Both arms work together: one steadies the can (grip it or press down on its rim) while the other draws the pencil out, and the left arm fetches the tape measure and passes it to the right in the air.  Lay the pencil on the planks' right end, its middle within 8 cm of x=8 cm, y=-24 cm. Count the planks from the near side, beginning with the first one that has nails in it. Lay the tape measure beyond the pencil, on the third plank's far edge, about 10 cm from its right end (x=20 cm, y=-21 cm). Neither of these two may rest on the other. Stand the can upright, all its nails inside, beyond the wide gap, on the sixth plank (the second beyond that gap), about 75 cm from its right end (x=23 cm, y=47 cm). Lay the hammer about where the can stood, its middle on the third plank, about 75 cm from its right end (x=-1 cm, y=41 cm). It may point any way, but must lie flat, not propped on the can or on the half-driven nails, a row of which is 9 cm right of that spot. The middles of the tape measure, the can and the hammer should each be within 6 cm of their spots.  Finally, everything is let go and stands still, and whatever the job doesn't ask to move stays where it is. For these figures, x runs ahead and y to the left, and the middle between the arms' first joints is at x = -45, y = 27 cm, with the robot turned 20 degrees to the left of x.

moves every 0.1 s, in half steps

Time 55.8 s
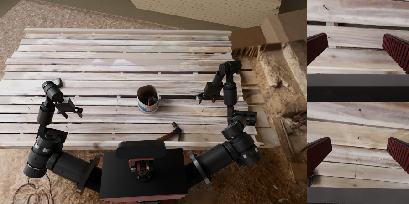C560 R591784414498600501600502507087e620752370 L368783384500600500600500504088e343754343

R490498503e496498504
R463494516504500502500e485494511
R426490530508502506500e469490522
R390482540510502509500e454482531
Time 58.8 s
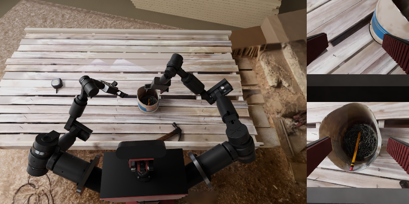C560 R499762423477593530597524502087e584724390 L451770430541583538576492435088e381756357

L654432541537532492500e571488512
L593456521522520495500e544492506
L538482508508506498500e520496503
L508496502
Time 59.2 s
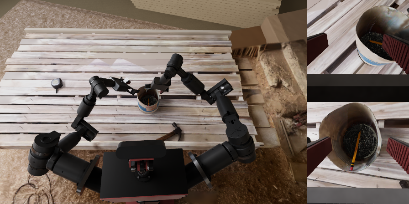C560 R499762423477593530597524502087e584724390 L468763434548576543567500426088e390755358

hold
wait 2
R496508494490504505485 L506508502500500500492
R495516486479508511485 L512516507500500500492
R495520482475508511475 L514520509500500500486
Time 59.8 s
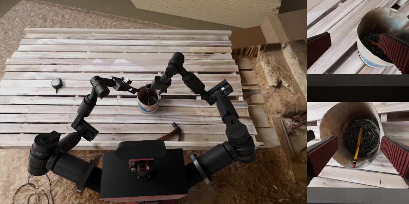C560 R498763421473594523596528497068e585726389 L469764436548576544567500426078e390755358

R493520482477508511488 L514522509500500500492
R491520481477510511481 L514522509498500500490e486498503
R493520482475510511488 L514520509498500500494e484494505
R493520482475508513479 L511520511500500500489
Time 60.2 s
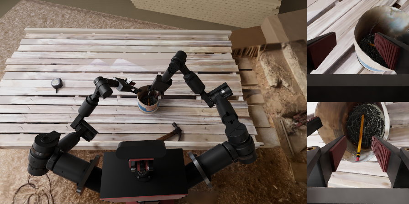C560 R497767417467594509593534486043e585731388 L473768437548576543567499426065e389755358

R493520482477508513489 L514520509500500500493
R493522484479508511481 L514522509500500500489
R491522485479508509490 L514520509500500500493
R490524491488506505493 L514520509500500500489e490496503
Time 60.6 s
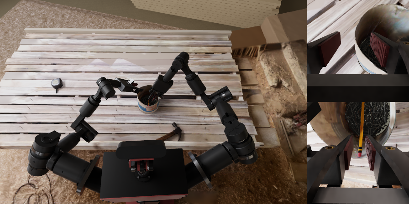C560 R495771414460592498589538476020e586735385 L476772439548576543567499426051e389756357

R490524493494502502500 L514520509500500500493e488494505
R490524495 L509522511500500502490
R488524497 L509522513500500502494
R490524499 L511520511500500500489
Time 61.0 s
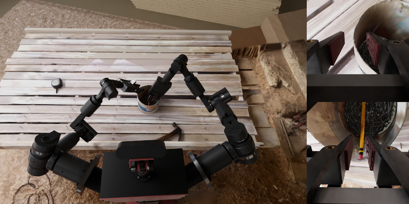C560 R493775414459591496589538475020e586738384 L478776441548577543568500426038e388755358

R490524499 L513520511500500500494
R492520498 L513520511500500500490
R492518498 L513520511500500500494e492496506
R496510500 L508512506500500500470e490494505
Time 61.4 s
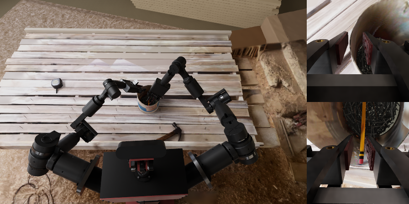C560 R491779413459591496589538475020e585739383 L481780443548576543567499426021e388755358

R500504500 L502504502500500500475
L498500500500500500486
L498500500502500500491
L500500500502500500491
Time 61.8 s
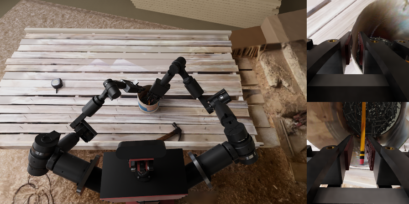C560 R491779413459591496589538475020e585739383 L481780443548576543568499426010e388755358

L500502500500500500491
R500500500500500500480 L500500502
R500500500500500500480
R500500500500500500489
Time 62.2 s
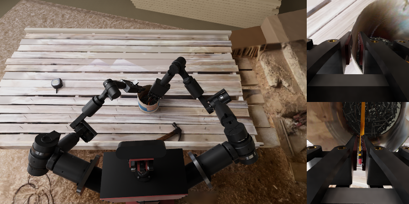C560 R491779413459591496589538475005e585739383 L481780443548576543568499426010e388755358

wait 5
R500490500
R500478500
R500472500502500500496
R500470498506500498496
